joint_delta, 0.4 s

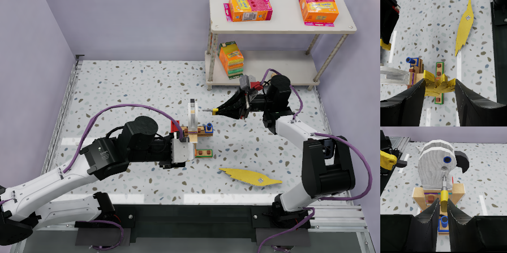R joints 10 89 49 36 -83 -5, 308 -85 229, -3 100 -1, 100 3 1, 10. L joints -59 56 57 -29 15 31, 139 21 264, 21 -87 -45, -94 -5 -34, 43. Camera -170 15 961, 49 0 -87, 0 -100 1

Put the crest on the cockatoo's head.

R500500500500500500490 L515453397685555593457
